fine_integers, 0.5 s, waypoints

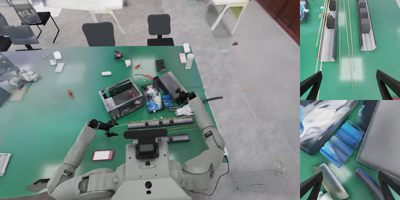R 745 -319 122, 48 45 -75, 72 -70 4, 89. L 451 249 155, -1 -77 -64, -100 2 -1, 89. Camera -99 -12 1382, 56 -3 -83, -8 -100 -2
74495,-31890,12162,-25149,-10894,-9646,8895,45084,24886,15514,16801,-17181,7928,8936

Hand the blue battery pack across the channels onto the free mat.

74274,-28075,10289,-26751,-4326,-11564,8979,45051,24947,15490,16862,-17148,7903,9000
